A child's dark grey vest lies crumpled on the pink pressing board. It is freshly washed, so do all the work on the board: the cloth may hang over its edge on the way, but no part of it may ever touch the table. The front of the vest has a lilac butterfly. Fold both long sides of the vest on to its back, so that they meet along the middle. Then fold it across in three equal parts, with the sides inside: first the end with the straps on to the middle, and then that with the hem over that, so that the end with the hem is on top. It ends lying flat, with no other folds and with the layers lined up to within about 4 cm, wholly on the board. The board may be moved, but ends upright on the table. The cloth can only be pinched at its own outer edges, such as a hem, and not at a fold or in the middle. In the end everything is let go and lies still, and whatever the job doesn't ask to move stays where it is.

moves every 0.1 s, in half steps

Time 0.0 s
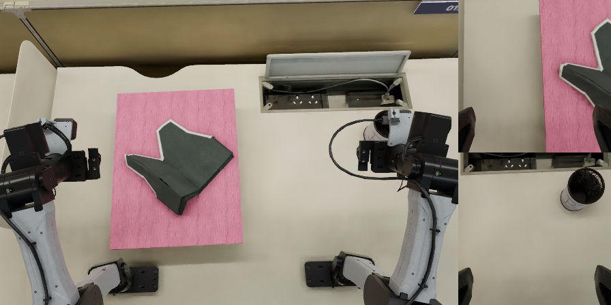C572 R592708318498589546600501501098 L413706312498588547600501502098

R462528500495496522492
R424556498490492544492
R392576497487490561500
R372572494489490572500
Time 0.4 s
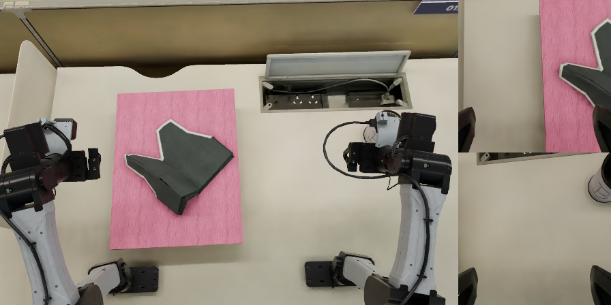C572 R583719319481590539598519503091 L413706312498588547600501502098

R364564490488490576500
R362560488486490577500
R363560486484488579500
R363558484484488581500
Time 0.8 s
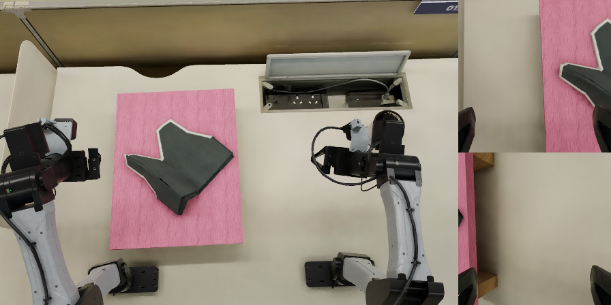C572 R564734320449580533585552506091 L413706312498588547600501502098

R363556480482488581500
R365554476476488583500
R367554472472488581500
R371560470466486581500
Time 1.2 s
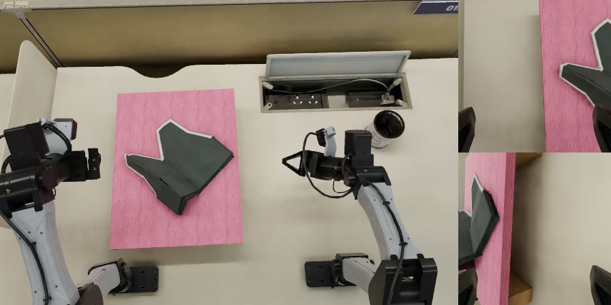C572 R544746322422555529560579512091 L413706312498588547600501502098

R380560462461486568500
R388558457455488558500
R398552457458492538500
R408554462459494524500
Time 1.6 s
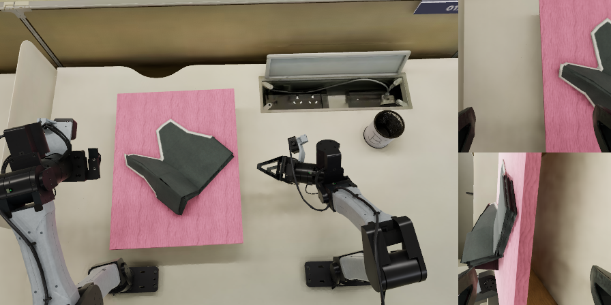C572 R525755319407532520535593512091 L413706312498588547600501502098

R443538471463498512500
R477524485472504503500
R496508494484504501500
R498502496494502500500
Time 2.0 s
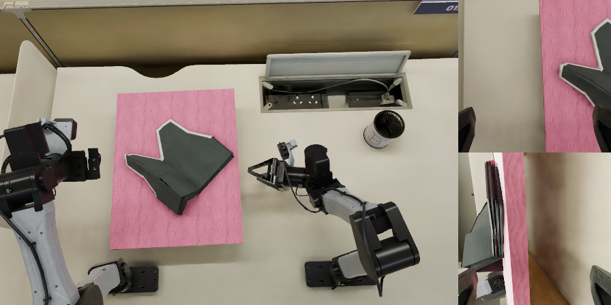C572 R521759317406531516532595499091 L413706312498588547600501502098

R496502494
R496502496
R498500496
R498500498
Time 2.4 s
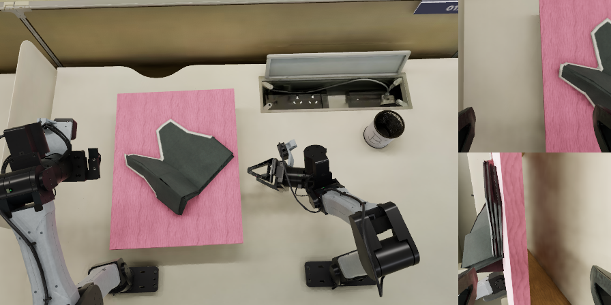C572 R520759317407532516532595498091 L413706312498588547600501502098

hold
R478502497500500500485
R458502496500500500485
R448506498498500500477
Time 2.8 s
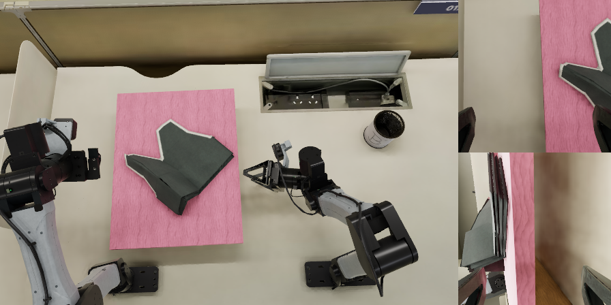C572 R516758315406531515531595501073 L413706312498588547600501502098

R448512502494504498484
R450508508496506498492
R449500514498506500500
R465494520500506500460
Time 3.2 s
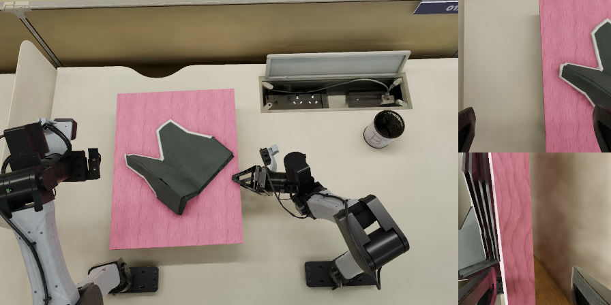C572 R508761313406532513532595499051 L413706312498588547600501502098

R481490523502506502460
R493494522502506500460
R499508518498508496475
R499508518498508496476
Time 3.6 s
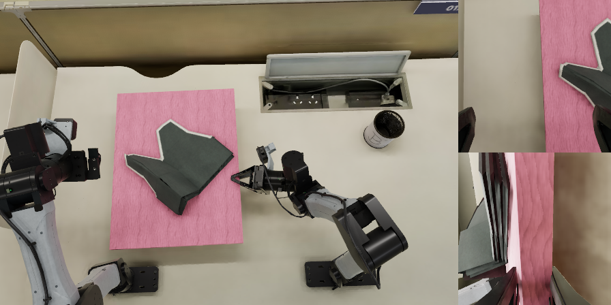C572 R506759313405530512530595500026 L413706312498588547600501502098

R499508518500508496476
R525508517500508496490
R551510514498508496490
R574510507498508496490
R598508505500508496490
R612508497502508496490
R611508491504508498490
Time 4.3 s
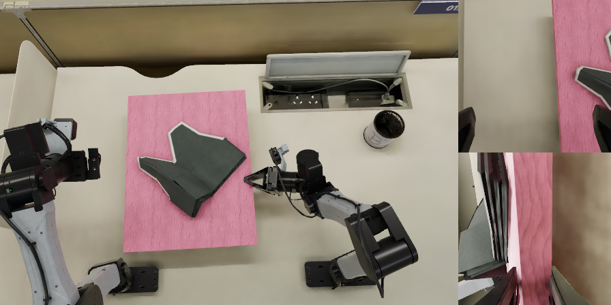C572 R517758312405530511530595500026 L413706312498588547600501502098

R607508483504508498490
R603508475502508498490
R575508483504506498490
R567508483504506498490
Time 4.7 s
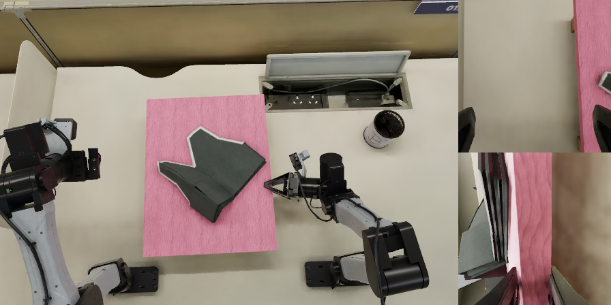C572 R530759308405530512530595499025 L413706312498588547600501502098

R561508483
R565508481504506498490
R549508488504506498490
R540506492504504498490
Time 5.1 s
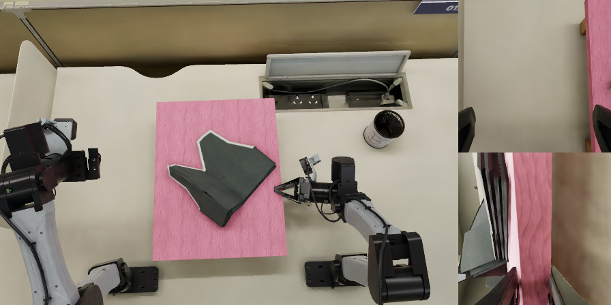C572 R537759305405529512529596499025 L413706312498588547600501502098

R538506492504504498490
R540508494504506496490
R536508498506506496490
R532508500504506494490
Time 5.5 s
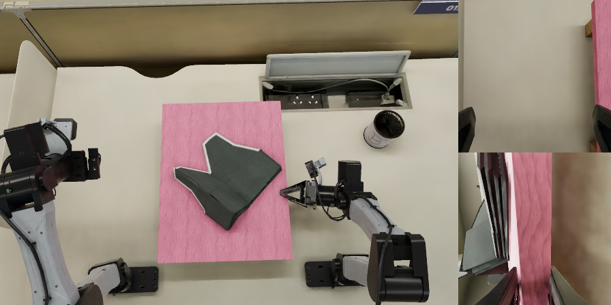C572 R541759302405528512528596499025 L413706312498588547600501502098

R532506502504506494490
R532506503504506494490
R530508505506506494490
R526508507506506492490
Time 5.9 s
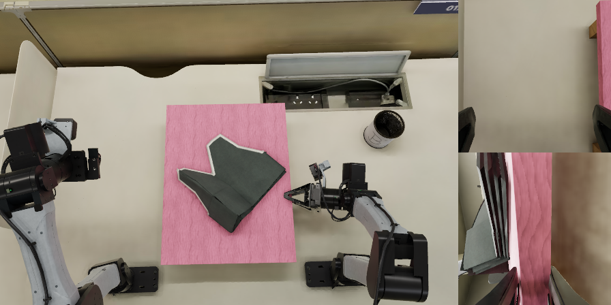C572 R543759301405527512528596499025 L413706312498588547600501502098

R522508511504506492490
R517508513504506492490
R517506513504504492490
R517506513504506492490
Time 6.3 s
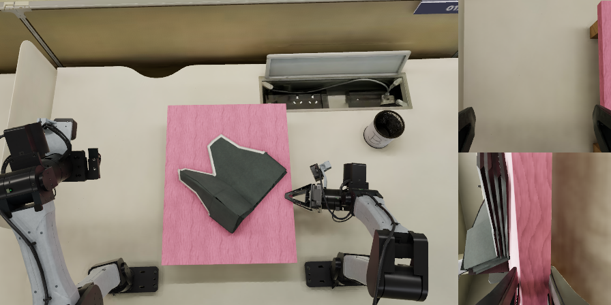C572 R544759300405527512527596499025 L413706312498588547600501502098

R517506515504506492490
R515508513504506492490
R515508513504506492490
R515508513504506492490
R515508513504506492532 L550508494500494494482
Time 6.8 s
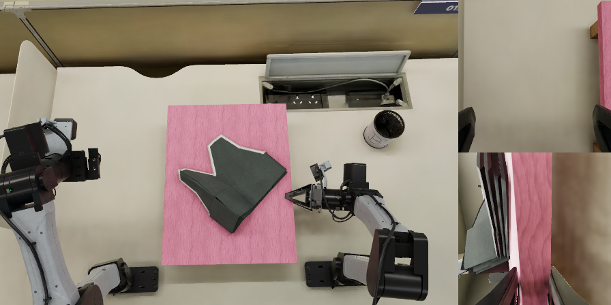C572 R544759301405528512528596499028 L414706312498589546600502502094

R515508513504506492532 L603514487501488488482
R553500513502506492524 L637516482503478480491
R584484508 L637508480507466478500
R576458538539478478485 L631510480507458478500
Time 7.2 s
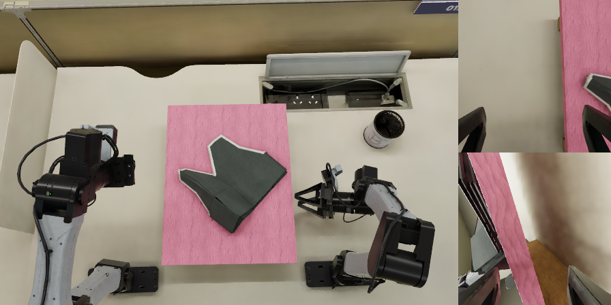C572 R553759299406533512530593478051 L438710309505589545600494500081

R553442565580452456485 L629514482505454476500
R531434570589440440493 L627514486507452476500
R521436559575440437500 L627516490505450476500
R509444555569444441490 L630520494503452476500
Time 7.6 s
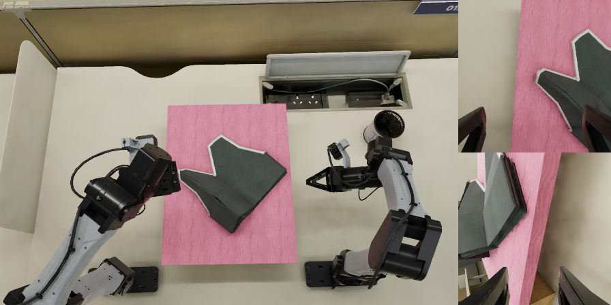C572 R559749311417555504554580524039 L463714305508589545598485512081

R503452558569446447490 L632518494505452476500
R493460562570446457494 L636508496509454472500
R485462565574446463500 L642498499511456471500
R479466569576444468500 L642494499511458469500
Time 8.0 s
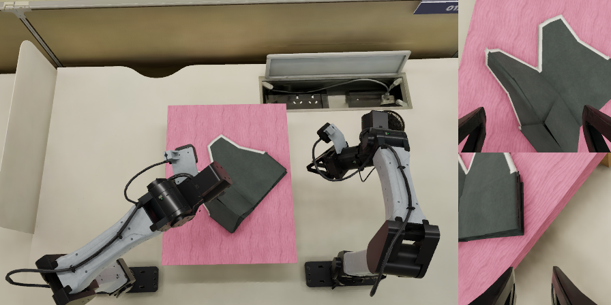C572 R559743321431572505558550565031 L487720301508588546594478526081

R477468571574442469500 L646496497511460469500
R475468573574442469500 L630506498509464476500
R474470575573442471500 L616516499505468484500
R482480551551458480500 L580538504500474498500
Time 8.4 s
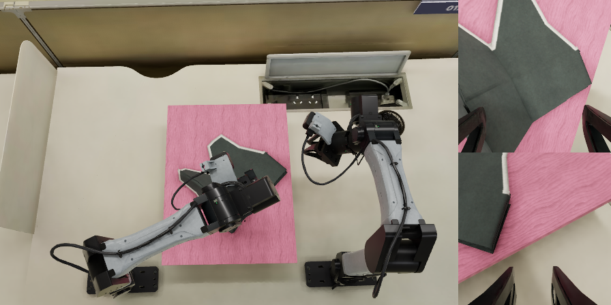C572 R556738332441579516540511591031 L508726300508587548588471538081

R487486527529474489500 L554556503496480510500
R489492514512486497500 L528536505498486508500
R487490511508492500500 L518508505502492500500
R485488511506494502500 L512484505506496494500
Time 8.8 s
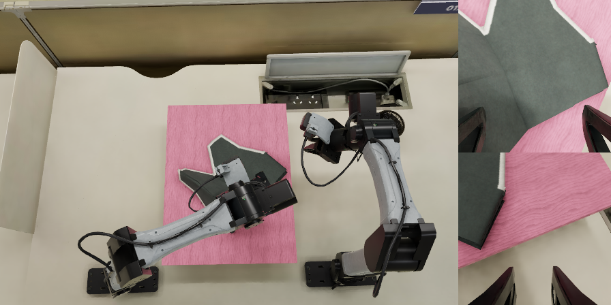C572 R556739333444581518534503594031 L512734300499590544587479544081

R486486509506496504500 L510478504506496494500
R488490509504496504500 L510478502506498494500
R492492506 L510478502506498494500
R492494502 L508486502
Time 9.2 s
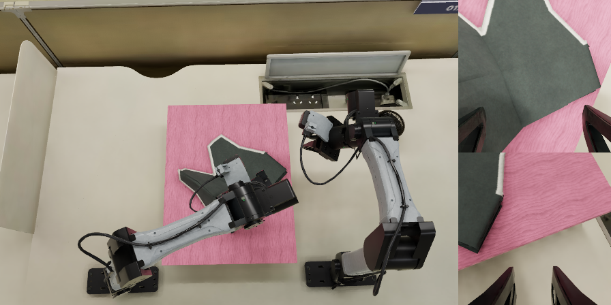C572 R555738334443580518533502594031 L513732300501589546586476545081

R494496498 L504492502
R496498498
hold
hold
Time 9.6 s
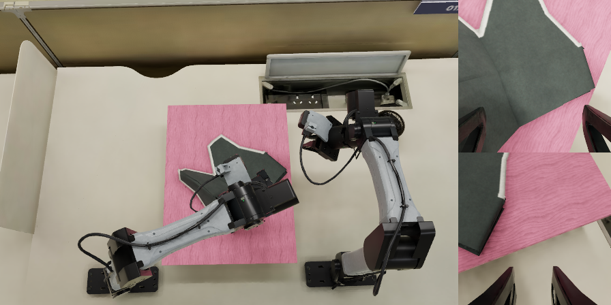C572 R554737334442579518532502595031 L513731300502588547586474545081

hold
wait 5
L498520496496500508500
L494540494491500516500
L494554492489500522500
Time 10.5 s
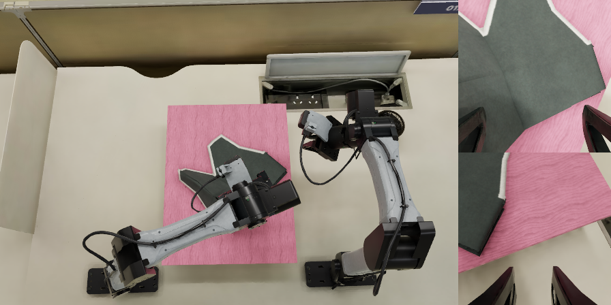C572 R554737334442579518532502595031 L513735300496589545587481545081

L492554490487500521500
L495546488487500517500
L495540486487500515500
L495544486487500515500
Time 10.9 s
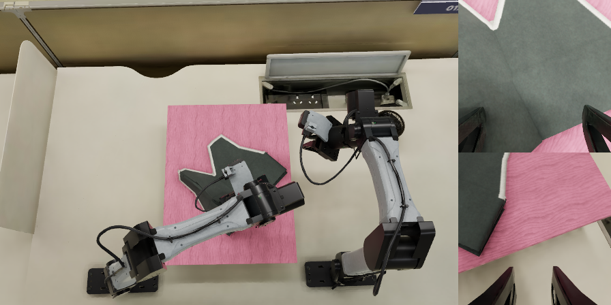C572 R554737334442579518532502595031 L511742299485590541589494546081

L495546484487498513500
L495538486490498510500
L497536484490498508500
L497532484488498505500
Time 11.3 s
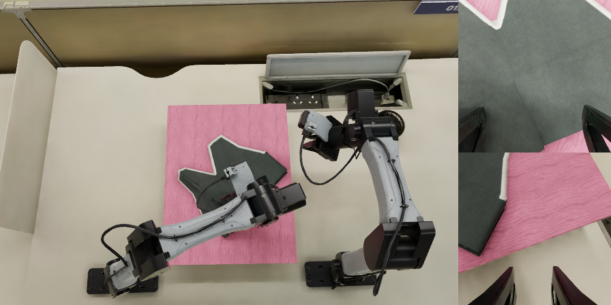C572 R554737334442579518532502595031 L511743299483590541589497545081

L497532484488498505500
L497532484488498503500
L497532484488498503500
L497532484488498503500
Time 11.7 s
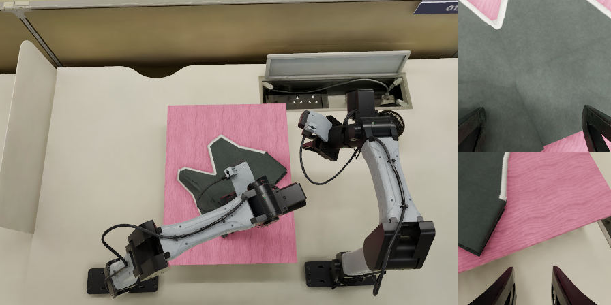C572 R554737334442579518532502595031 L511743299482590541589497545081

L497532484488498503500
L497532484488498503500
L497532484488498503500
L497532484488498503500
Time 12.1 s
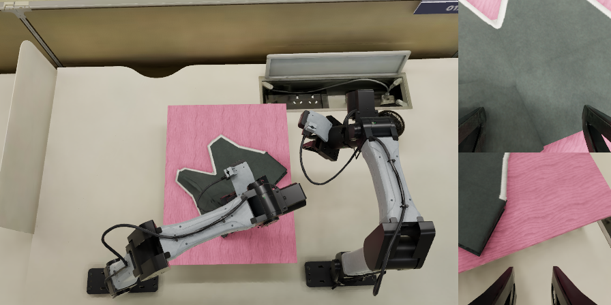C572 R554737334442579518532502595031 L511743299482590541589497545081

L495530486490498506500
L495528486490498506500
L495528486490498506500
L497528486490498504500
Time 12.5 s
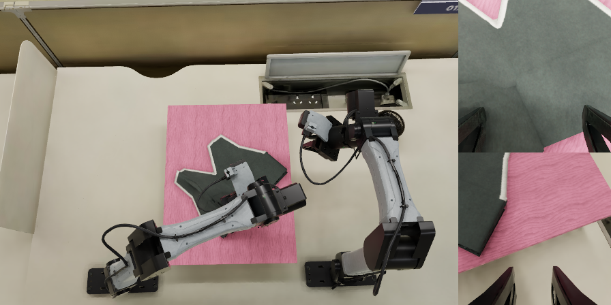C572 R554737334442579518532502595031 L511743299482590541589497545080

L497528486490498504500
L497528486490498504500
L495528486490498504500
L495528486490498504500
L495526486490498506500
L495526486490498506500
L497526486490498504500
L497526486490498504500
L497526486490498504500
L504510496492500500500
L514492505494502494500
L525488517496504494500
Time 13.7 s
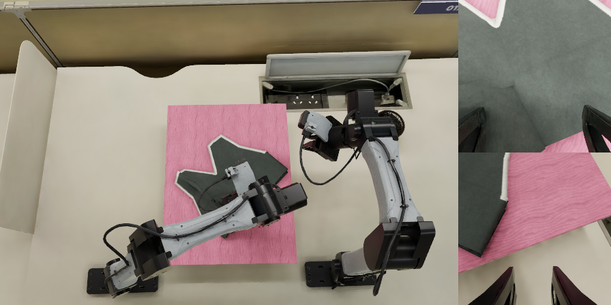C572 R554737334442579518532502595031 L512743299483590540589497545080

L531486527496506494500
L530500533496508498500
L526510539498508500500
L514520539498508504500
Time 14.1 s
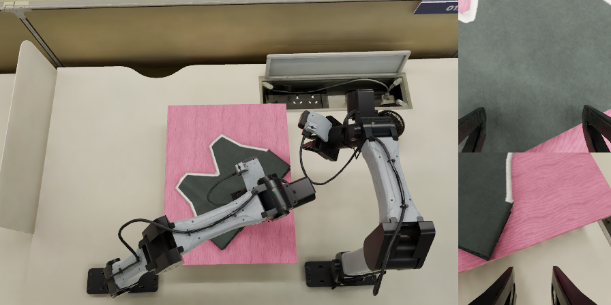C572 R554737334442579518532502595031 L518747301484592537591499542080

L508526534500508508500
L505514526502506504500
L503498522
L499498520
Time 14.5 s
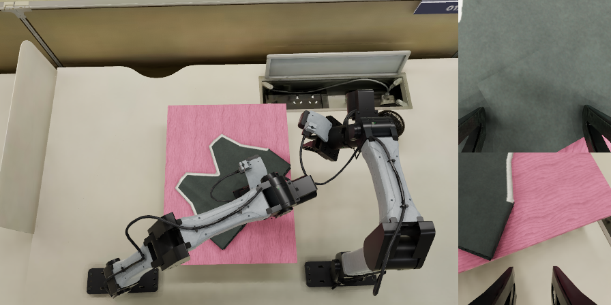C572 R554737334442579518532502595031 L519750303482592536592502540080

L497500518502516500500
L497500518502530500500
L489500514500542502500
L488498509498548504500
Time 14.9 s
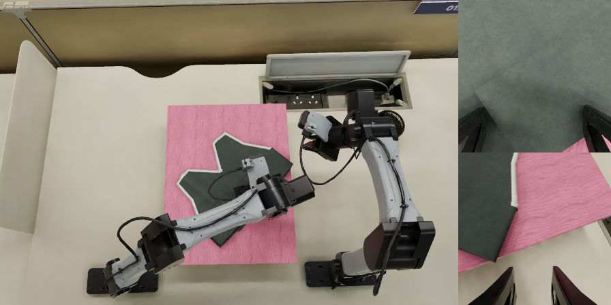C572 R554737334442579518532502595031 L520750304490591540596499527080

L486498503498552506500
L484498499498552506500
L484496493496554506500
L484496489496554506500
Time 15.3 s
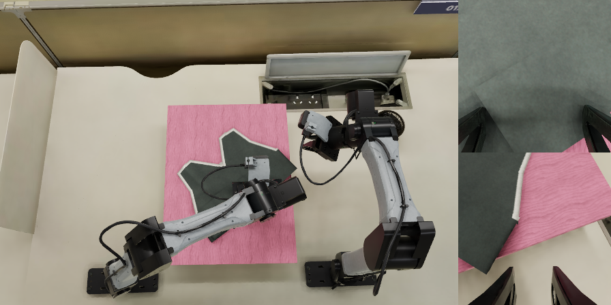C572 R554737334442579518532502595031 L520750305499590543600499503080

L487496485496554506500
L485498481496556506500
L485498479496554506500
L485498479494550506500
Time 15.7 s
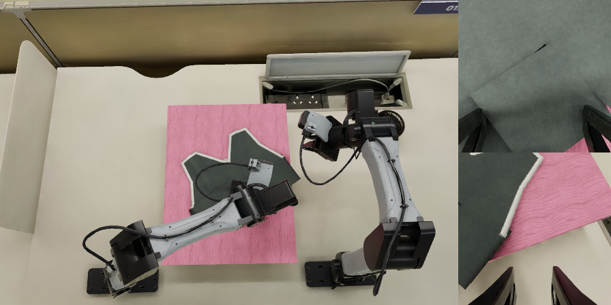C572 R554737334442579518532502595031 L519750303509590542598501478080

L487498481496540506500
L487498483496538504500
L487498483496540502500
L485498481496538502500
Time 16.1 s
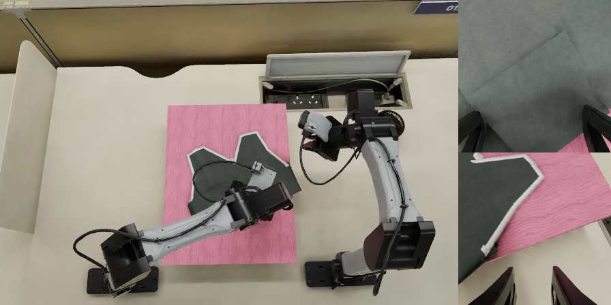C572 R554737334442579518532502595031 L519751300515591539592502460080

L485498487496526502500
L486498493496516500500
L490498498498508498500
L488498499
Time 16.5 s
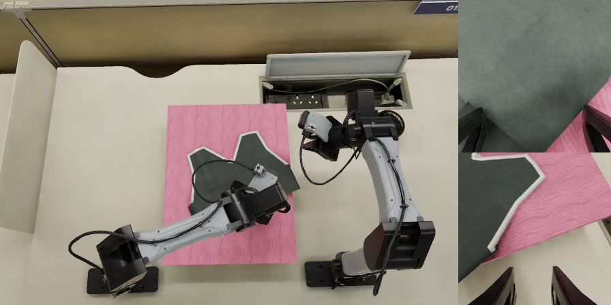C572 R554737334442579518532502595031 L519751299517591537588503453080

L500500500500500500500
hold
hold
hold
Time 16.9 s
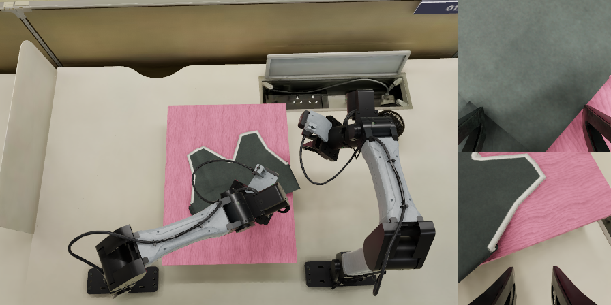C572 R554737334442579518532502595031 L519751299517591537588503452080

hold
hold
hold
hold
R459502518508480500500 L502476498
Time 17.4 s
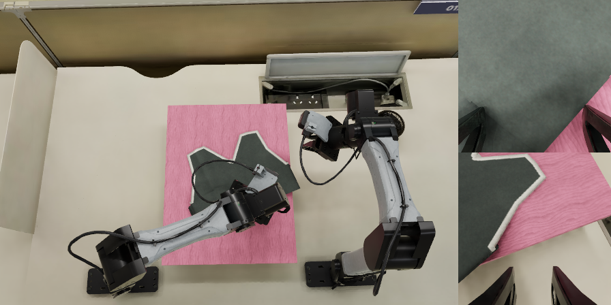C572 R554737334442579518532502595031 L518751299516591537588504453080

R420506536518458503500 L504454494
R387510553526442503500 L512432495
R379512560528434505500 L518416501506500490500
R385512555528436507500 L483432529517514489460
